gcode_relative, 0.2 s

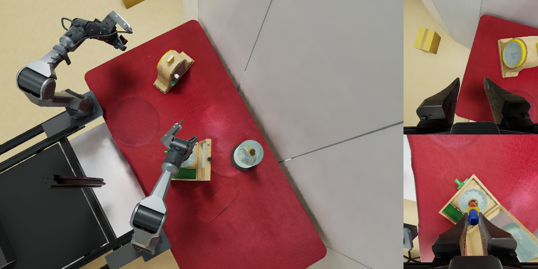R 273 -77 127, -1 0 -100, 96 29 0, 20. L 274 456 203, 42 13 -90, 29 -96 0, 51. Camera 283 -223 1397, 8 14 -99, 88 -48 0

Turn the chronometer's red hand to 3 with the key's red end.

T1 G91 G1 X0.0 Y0.0 Z0.0 A0.0 B0.0 C0.0 S16.9
T2 G91 G1 X0.0 Y0.0 Z0.0 A0.0 B0.0 C0.0 S49.8
